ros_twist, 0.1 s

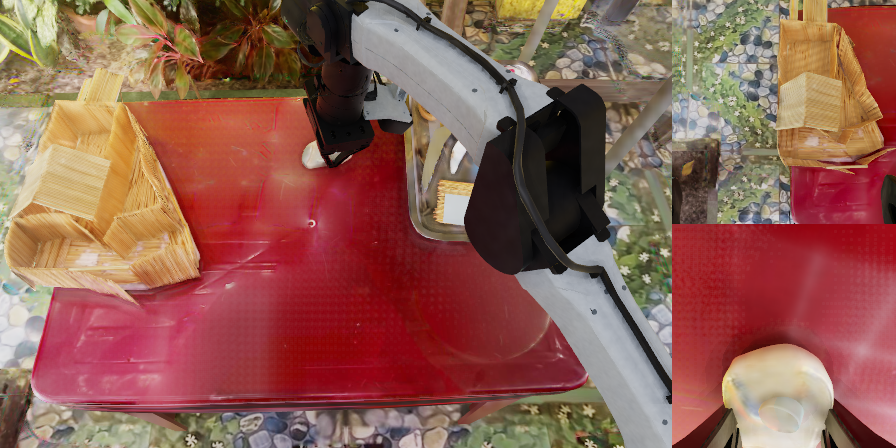R 443 1 16, 3 14 -99, -96 -27 -6, 41. L 277 360 318, 47 1 -88, 1 -100 -1, 98. Camera 45 1 568, 45 -1 -89, -2 -100 0

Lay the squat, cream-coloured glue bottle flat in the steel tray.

right_twist: {linear: {x: -0.010, y: -0.028, z: 0.041}, angular: {x: -0.05, y: -0.02, z: 0.13}}
right_gripper: {position: 0.029}
left_twist: {linear: {x: 0.000, y: 0.000, z: 0.000}, angular: {x: 0.00, y: 0.00, z: 0.00}}
left_gripper: {position: 0.098}
